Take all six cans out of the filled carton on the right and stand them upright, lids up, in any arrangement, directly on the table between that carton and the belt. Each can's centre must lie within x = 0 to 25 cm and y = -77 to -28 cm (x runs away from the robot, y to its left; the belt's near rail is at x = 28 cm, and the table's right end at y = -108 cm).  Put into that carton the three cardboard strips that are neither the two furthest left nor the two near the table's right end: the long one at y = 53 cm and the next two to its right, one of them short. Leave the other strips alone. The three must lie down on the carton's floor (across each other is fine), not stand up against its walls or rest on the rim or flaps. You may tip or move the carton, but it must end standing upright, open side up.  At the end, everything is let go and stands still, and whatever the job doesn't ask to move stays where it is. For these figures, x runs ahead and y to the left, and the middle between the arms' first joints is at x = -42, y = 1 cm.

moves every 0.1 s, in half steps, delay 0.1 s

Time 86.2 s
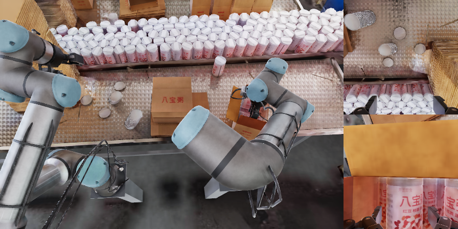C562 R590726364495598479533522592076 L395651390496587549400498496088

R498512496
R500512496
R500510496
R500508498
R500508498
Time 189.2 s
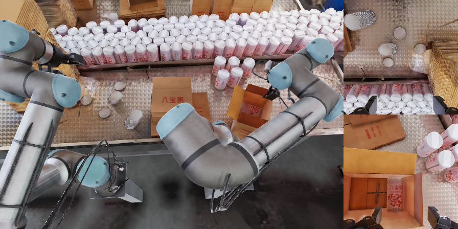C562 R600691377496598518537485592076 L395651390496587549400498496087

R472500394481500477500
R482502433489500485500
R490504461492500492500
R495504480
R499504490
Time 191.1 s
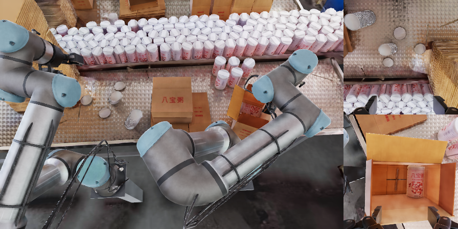C562 R599697367507599512536486592076 L395651390496587549400498496087

R530630568521502491500
R520640567523502491500
R508644565525502491500
R495642556525502491500
R483634547522500493500
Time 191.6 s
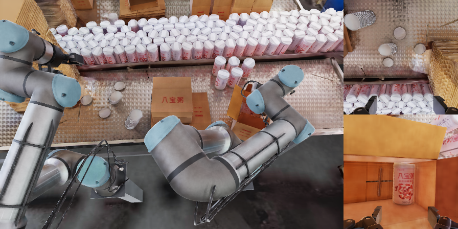C562 R603717377511597523536474590076 L395651390496587549400498496087

R474620537522500493500
R468602528518500495500
R467580518516500495500
R473558512512500497500
R480536507508500498500
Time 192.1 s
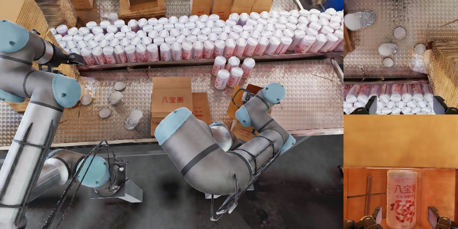C562 R599733382514593533535464587076 L395651390496587549400498496087

R488520503
R494510502
R496504502
hold
hold
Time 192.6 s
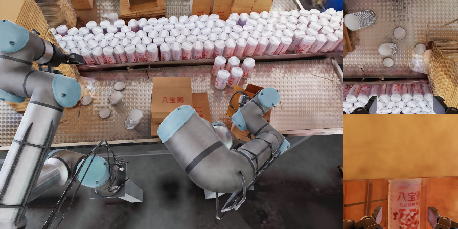C562 R598735382515593535535463586076 L395651390496587549400498496087

hold
hold
R502506502502500500490
R502512504502500498490
R504516506502500498490
R504518506
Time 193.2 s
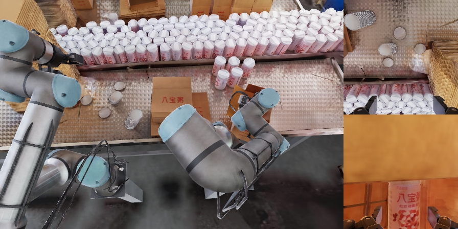C562 R598736383515592535535462586072 L395651390496587549400498496087

R504518506
R504518506
R504516504
R504512502
R504512502
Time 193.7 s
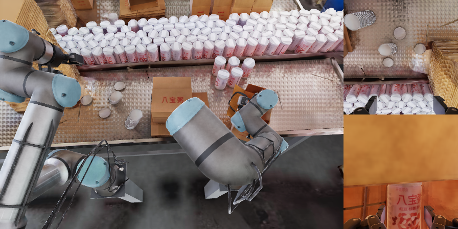C562 R598739384515592536535461585066 L395651390496587549400498496087

R504510502
R504510504
R504510504
R502510504502500500500
R502510502
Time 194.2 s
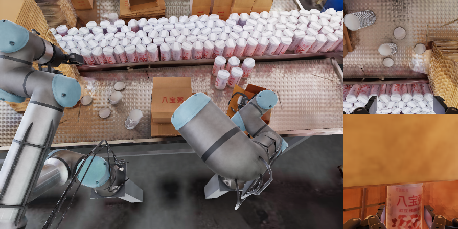C562 R599740384515592536535461585066 L395651390496587549400498496087

R502508502
R502508502
R504508502
R504508502
R504508502
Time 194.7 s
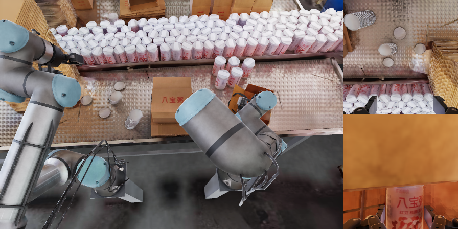C562 R599742385515592537535460585066 L395651390496587549400498496087

R502508502
R502506502
R502506502
R502506502
R502506502
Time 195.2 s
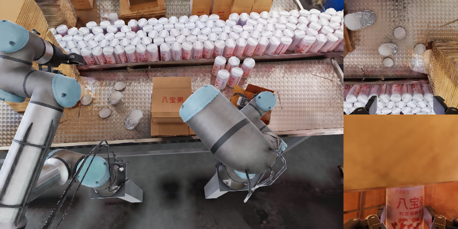C562 R599743385515592537535460585066 L395651390496587549400498496087

R502504500500500500460
R502504500500500500460
R502502500500500500460
hold
R500502500498500500460
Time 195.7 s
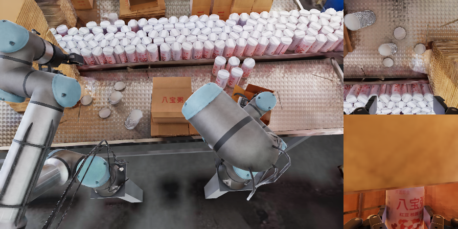C562 R599743385515592537534460585063 L395651390496587549400498496087

R500502498498500500460
R500500498498500500460
hold
hold
hold
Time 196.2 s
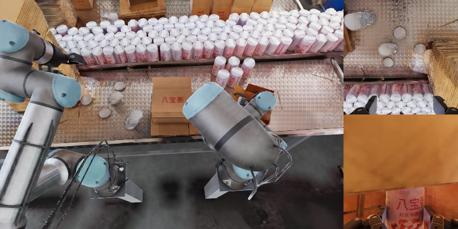C562 R599743386515592537534460585063 L395651390496587549400498496087

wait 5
R500498498
R498496496
R498492496
R498490496
R500490496
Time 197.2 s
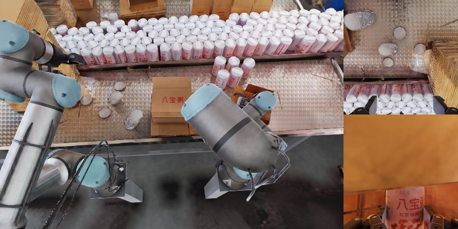C562 R599743385515592536535461585063 L395651390496587549400498496087

R502492498
R502494500
R504496500
R502496502
R502496502
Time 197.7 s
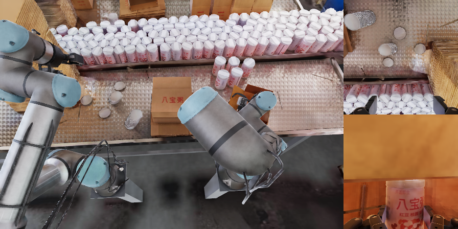C562 R599742385515592536535461585063 L395651390496587549400498496087

R502498502
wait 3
R498490496
R496478492
R496468492
R496460492
R496456494
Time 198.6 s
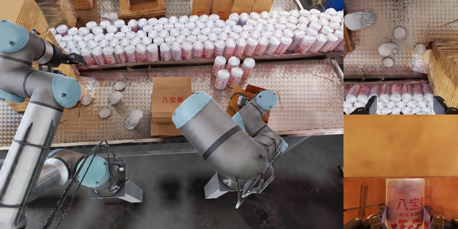C562 R599739384515592536534461585063 L395651390496587549400498496087

R498454496
R498454498
R500452500
R500452500
R500452500
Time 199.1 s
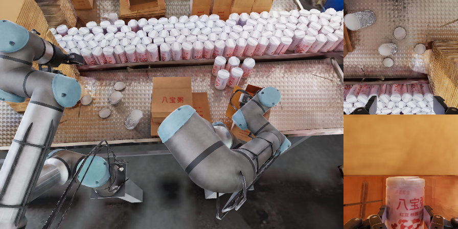C562 R598733384515592536534461585063 L395651390496587549400498496087

R500452500
R498452500
R498452500
R498452500
R498452500
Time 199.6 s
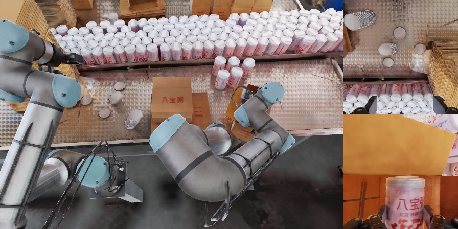C562 R599725384515592536534461585063 L395651390496587549400498496087

R500452500
R500452500
R500452500
R500452502
R500452502
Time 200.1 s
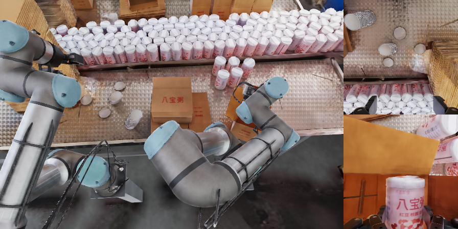C562 R599718384515592536534461585063 L395651390496587549400498496087

R500452502
R500452500
R498452500
R498452502
R498452502502500502490
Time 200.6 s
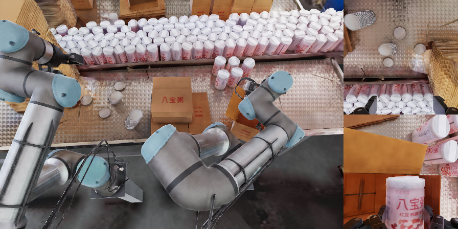C562 R599710385515592536534461585063 L395651390496587549400498496087

R498454504502500504490
R496454506504500506490
R496454508504500508490
R496452508503500510490
R495452510503500510490
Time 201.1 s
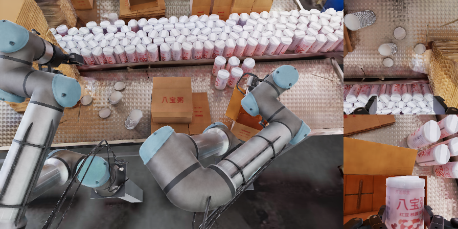C562 R598703386513592538535460585063 L395651390496587549400498496087

R495452510503500510490
R495452510505500510490
R495454510505500510490
R495454510505500510490
R495454510505500510490
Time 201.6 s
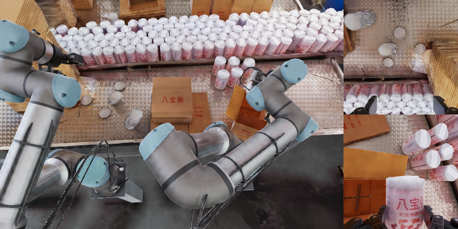C562 R598696387508591540538460584063 L395651390496587549400498496087

R495454510503500512490
R495454510503500512490
R495454510503500512490
R495454510503500512490
R495454510503500510490
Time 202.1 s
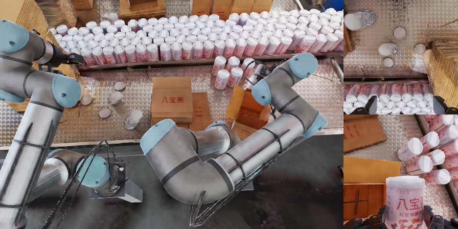C562 R597689389502591542540461583063 L395651390496587549400498496087

R495454510505500510490
R495454510505502510490
R495454510505502510490
R495454510505502512490
R495454510503500512490
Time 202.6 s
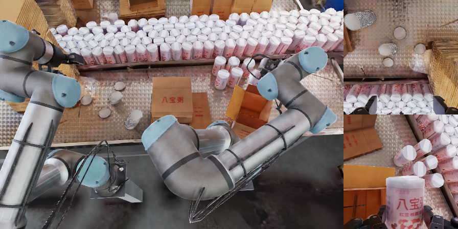C562 R596682390498590544542461582063 L395651390496587549400498496087

R495454510503500512490
R495454510503500510490
R495454512503500510490
R495454512505500510490
R495454512505500510490
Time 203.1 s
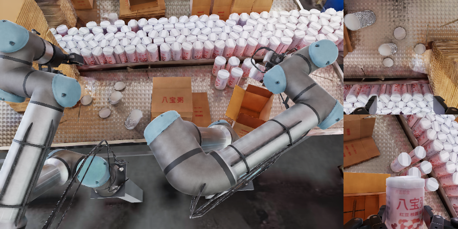C562 R596675392493588546545461581063 L395651390496587549400498496087

R496466508504500508490
R498476504502500506490
R498488502
R498494500
hold
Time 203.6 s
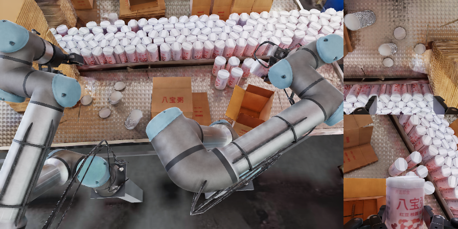C562 R595671393490587548546462580063 L395651390496587549400498496087

hold
hold
hold
R500504504500498504490
R499514512501494510490
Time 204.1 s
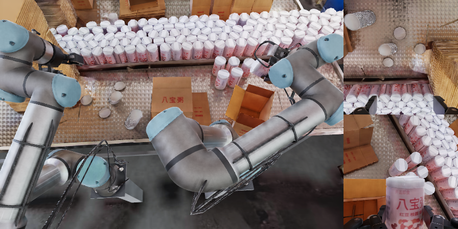C562 R595670393489587547546462580063 L395651390496587549400498496087

R497530526501486522490
R494546542502478536490
R491562558505472550490
R490576572510468565490
R493584586516468575490
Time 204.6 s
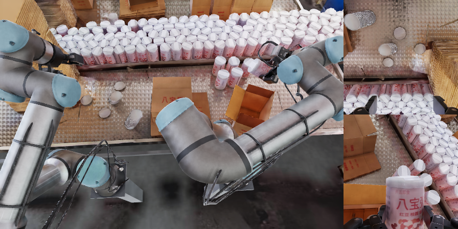C562 R594677399470583546544469584063 L395651390496587549400498496087

R499590596521472585490
R506594603527478592490
R518598609533488596490
R532604612535500596490
R546612611533512592490
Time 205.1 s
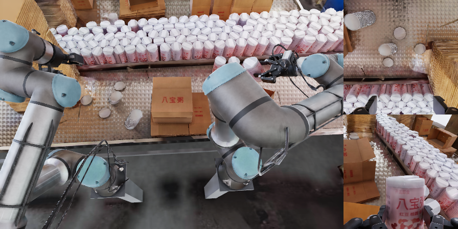C562 R594689412434558548544478587063 L395651390496587549400498496087

R558622607531522586490
R566632602526530578490
R567640592520536569490
R564642580513538559490
R556636565507536548490
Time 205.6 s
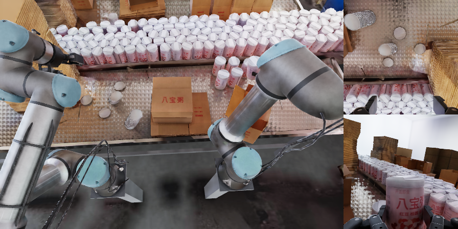C562 R604709429424513564563489577062 L395651390496587549400498496087

R545620549502530538490
R532594534500522528490
R521562519499514518490
R511538511499508510490
R506520504500504504490
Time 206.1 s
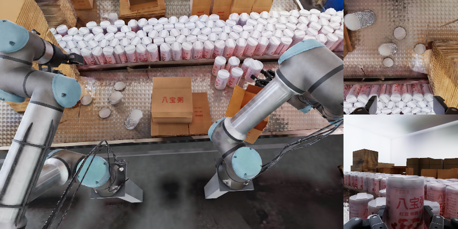C562 R609724435432501573573499568062 L395651390496587549400498496087

R502510502
R500504500
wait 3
R498510500
R498518500
R498528500
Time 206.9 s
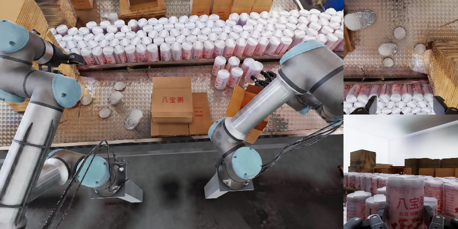C562 R610725436432500574574500568062 L395651390496587549400498496087

R498532500
R498536500
R500536500
R500538500
R500538500
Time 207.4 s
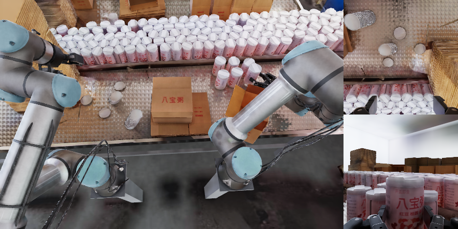C562 R610730436432500574574500568062 L395651390496587549400498496087

R500540500
R500542500
R500538500
R500534500
R500526500
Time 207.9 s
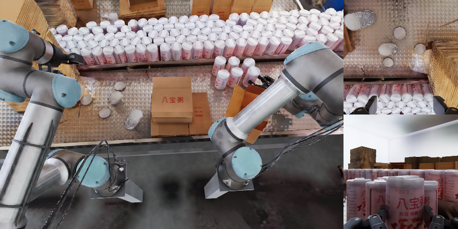C562 R610736436432500574574500568062 L395651390496587549400498496087

R500520500
R500514500
R500508500
R500504500500500500514
R500502500500500500514
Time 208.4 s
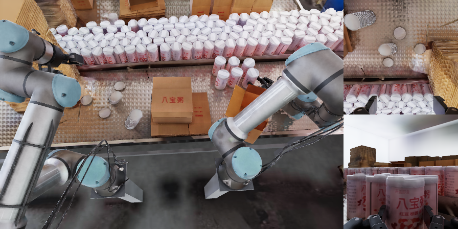C562 R610739436432500574574500568062 L395651390496587549400498496087

R500500500500500500514
R500500500500500500514
R500500500500500500513
hold
hold
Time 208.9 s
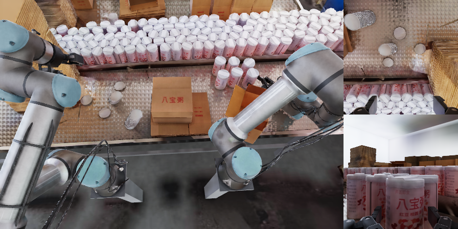C562 R610739436432500574574500568076 L395651390496587549400498496087

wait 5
R502490498
R504480494
R509470490
R509462488
R509458488494498492500
R509458488489496485500
R509458490481492475500
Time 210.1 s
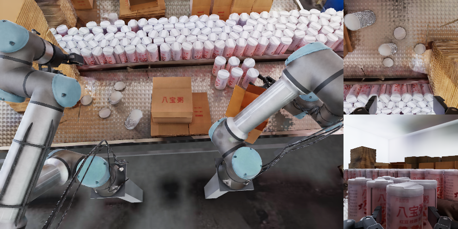C562 R611735434432501574574500568076 L395651390496587549400498496087

R509458490474490466500
R507458490468486460500
R506458492466486456500
R506458492465486452500
R508460492463486452500
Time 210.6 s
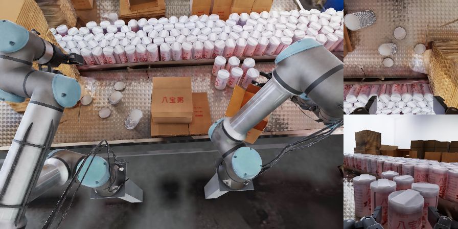C562 R612728433430525567568496573076 L395651390496587549400498496087

R508460492463486450500
R508460492463486450500
R508458492463486450472
R510456493465486450472
R508466494472490462472
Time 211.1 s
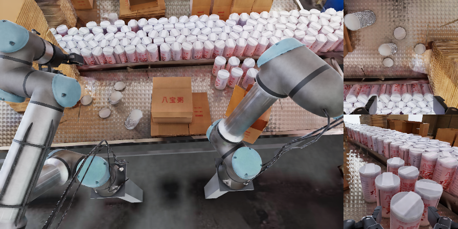C562 R613723431435554553561495579076 L395651390496587549400498496087

R506476496482492473490
R504484498491496485483
R504490500494498492500
R502494500
R502496502
